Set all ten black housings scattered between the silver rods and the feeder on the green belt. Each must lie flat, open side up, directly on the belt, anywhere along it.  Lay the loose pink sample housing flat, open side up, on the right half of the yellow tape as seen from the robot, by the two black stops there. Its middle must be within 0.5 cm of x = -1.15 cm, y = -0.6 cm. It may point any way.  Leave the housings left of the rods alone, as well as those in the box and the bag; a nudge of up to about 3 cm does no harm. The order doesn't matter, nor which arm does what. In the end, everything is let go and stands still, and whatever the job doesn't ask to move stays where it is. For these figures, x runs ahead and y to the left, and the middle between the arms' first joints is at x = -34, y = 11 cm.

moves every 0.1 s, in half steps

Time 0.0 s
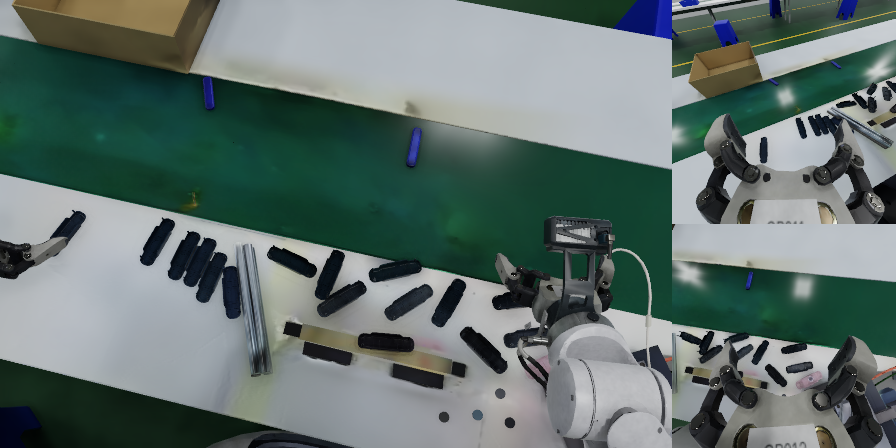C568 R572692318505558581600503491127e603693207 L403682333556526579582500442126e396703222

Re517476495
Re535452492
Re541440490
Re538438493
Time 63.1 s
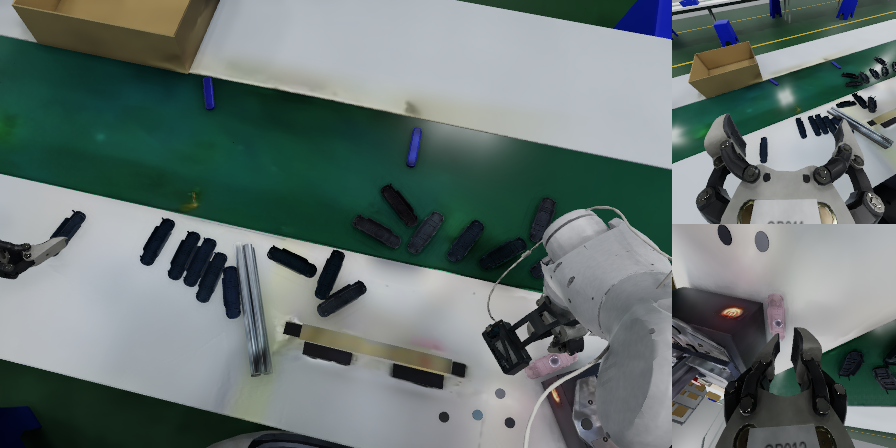C568 R583734296508597477466525591015e564610262 L403682333556526579582500442126e396703222

R507498494e474498505
R507498496
R503500497
hold
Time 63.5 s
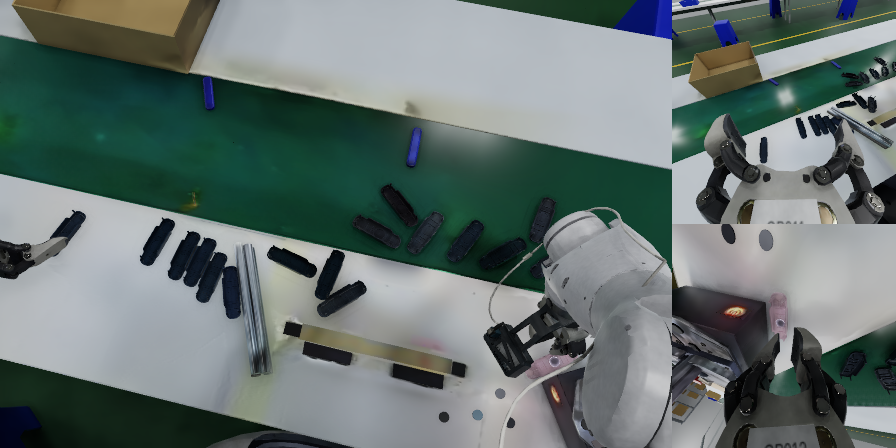C568 R583733295509597476466525591015e562610263 L403682333556526579582500442126e396703222

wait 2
R503516497500498500500
R504534493500496500500
R503538489
R503532489
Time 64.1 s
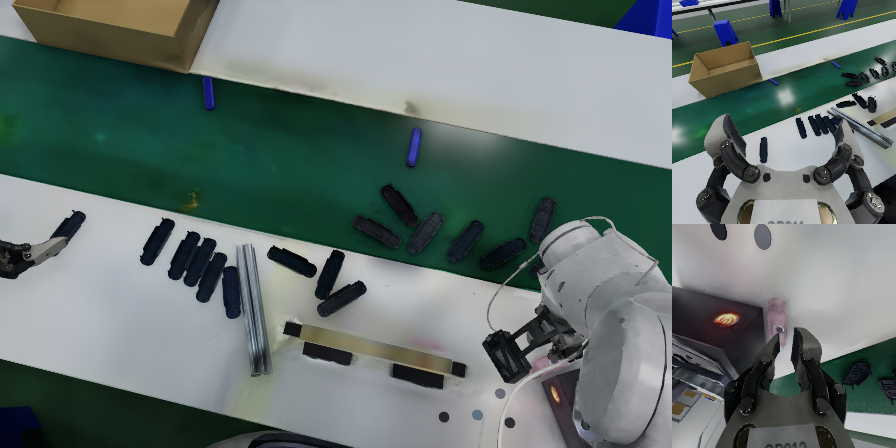C568 R584739294510597477464525590015e562613264 L403682333556526579582500442126e396703222

R502522493e491516511
R503516495e488512510
R503508497499500498486
R502504499500500500486
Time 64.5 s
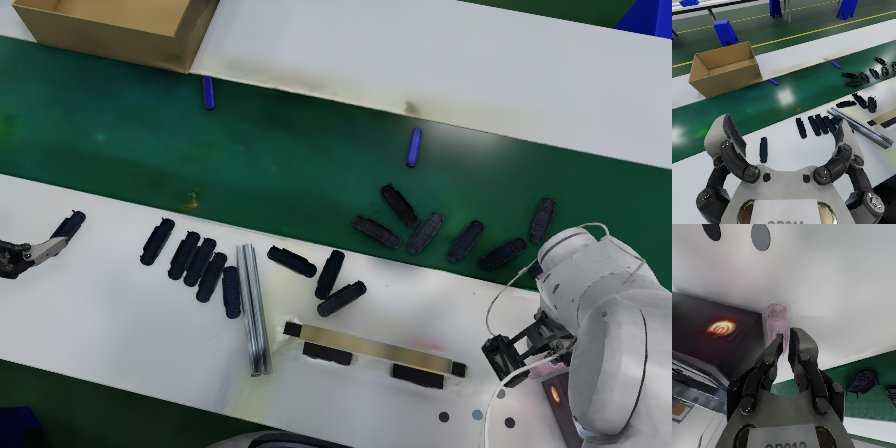C568 R584742293510597477465525590004e561615266 L403682333556526579582500442126e396703222

R500500500500500500495
hold
hold
hold
R501490502
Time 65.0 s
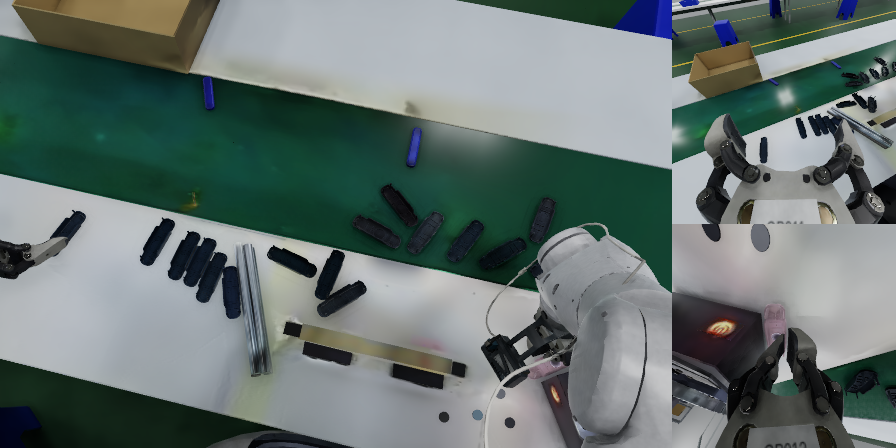C568 R584741293510597477465525590002e561614266 L403682333556526579582500442126e396703222

R499480504
R497462511
R494450514
R495466512
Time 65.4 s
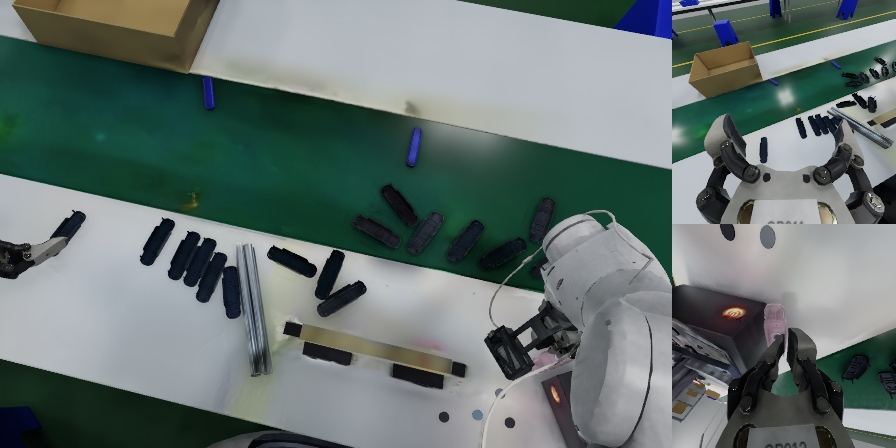C568 R584734295510597476465526590002e560611264 L403682333556526579582500442126e396703222

R495488506
hold
hold
hold
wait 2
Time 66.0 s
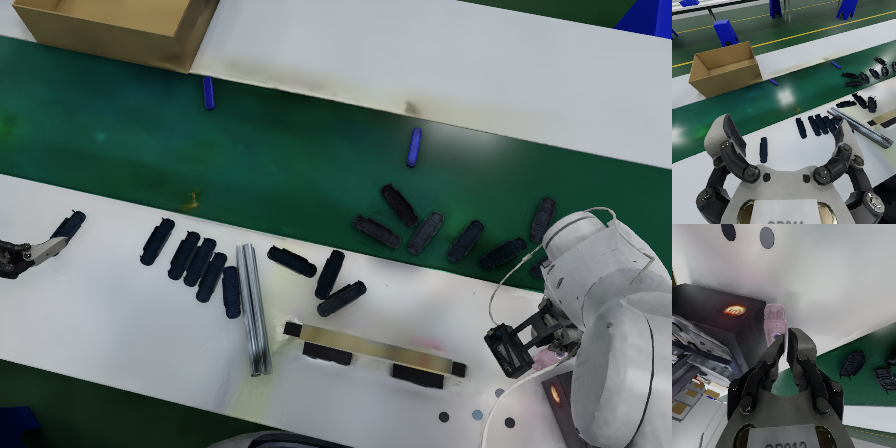C568 R584734295510597477465525590002e559610263 L403682333556526579582500442126e396703222

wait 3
R471500500501504502500
R440500501502510501500
R444500502502508501500
R446500499504516501500
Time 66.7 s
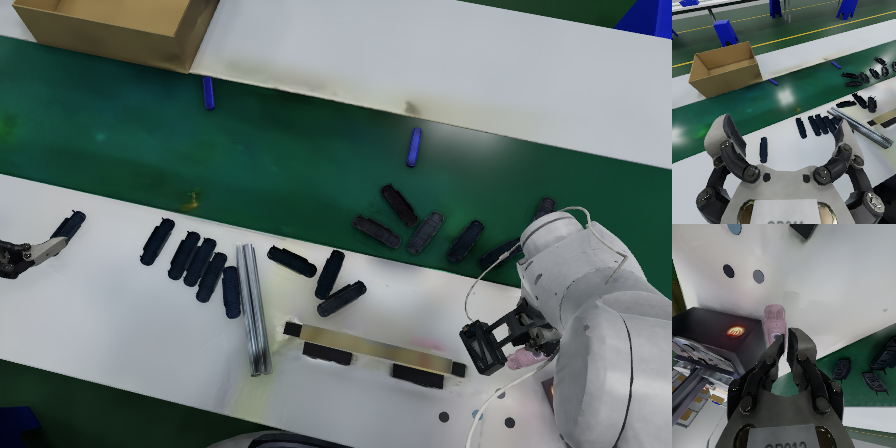C568 R573734295507597478472523593002e554608263 L403682333556526579582500442126e396703222

R437500500509526502500
R443500498507520502500
R446500499506520500500
R435500500508526500500
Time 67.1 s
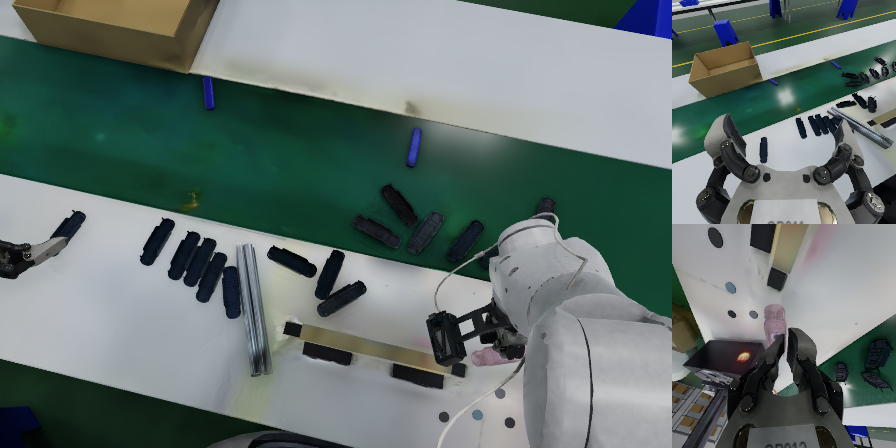C568 R561734295502598483489517598002e548606262 L403682333556526579582500442126e396703222

R446500499506520500500
R448500499506520498500e499488490
R437500500508526500500e503486489
R435500498507520504500
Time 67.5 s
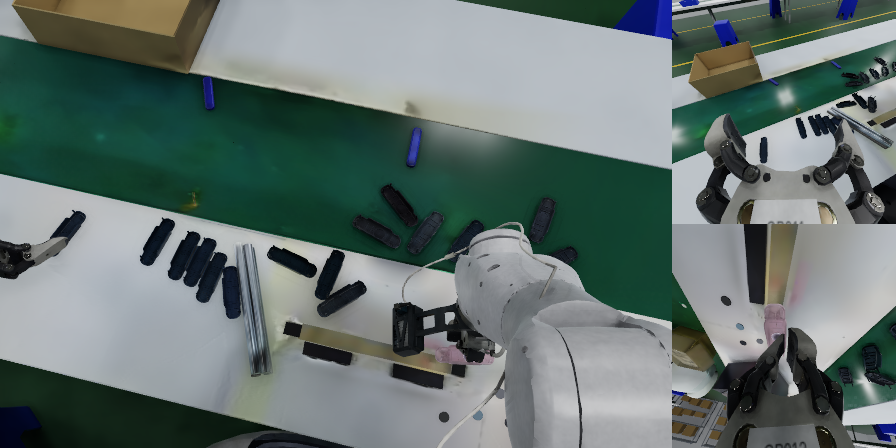C568 R548734295499599488507512599002e544604261 L403682333556526579582500442126e396703222

R446502499506518498500
R448504501506522498500e499496496
R452504499506518498500e520496498
R464502498504512501500
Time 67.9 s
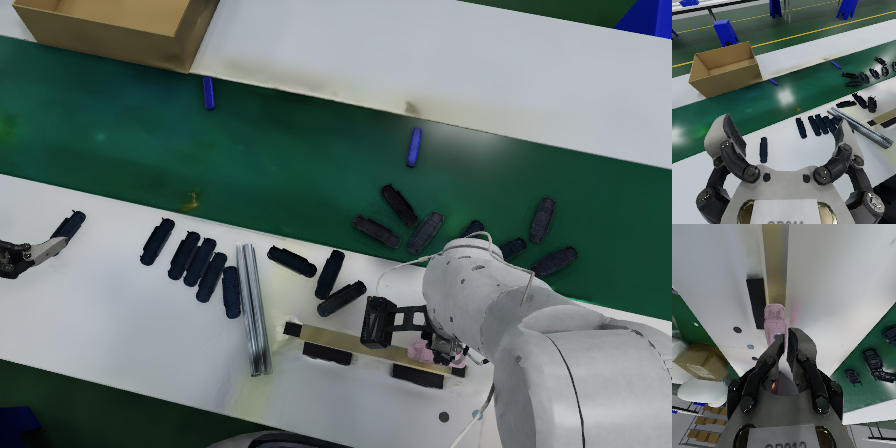C568 R539734295499600492520508598002e543603260 L403682333556526579582500442126e396703222

R474512497
R485520500502504499500e531516512
R487522500e542518515
R484516501501504504500
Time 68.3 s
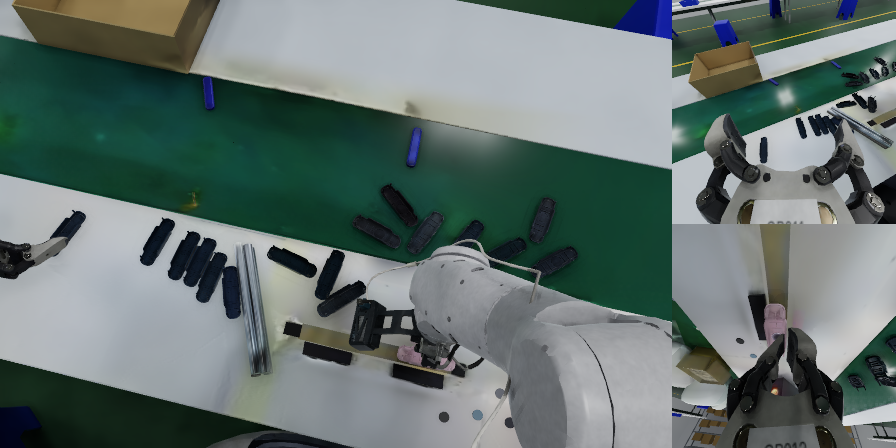C568 R536738295499600494523506597002e547605262 L403682333556526579582500442126e396703222

R488512501
R496512501
R499512502e528516511
R501514502e532516511
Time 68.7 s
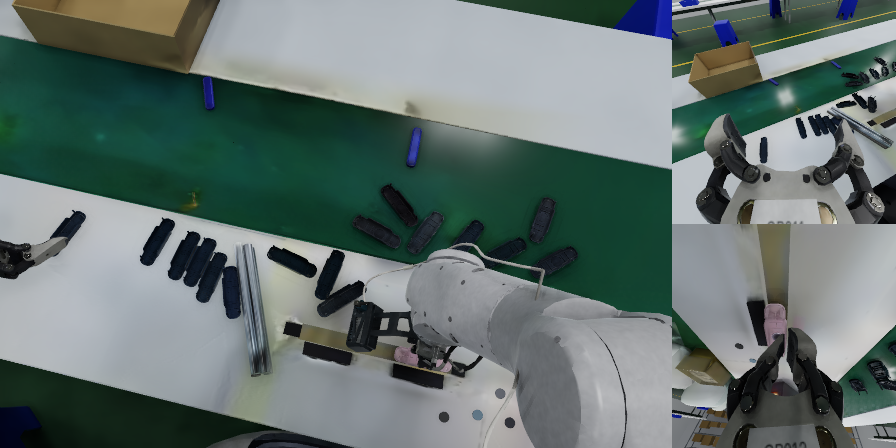C568 R535740295499600494523506597002e549607263 L403682333556526579582500442126e396703222

R496514501
R498510501
R501504502
hold
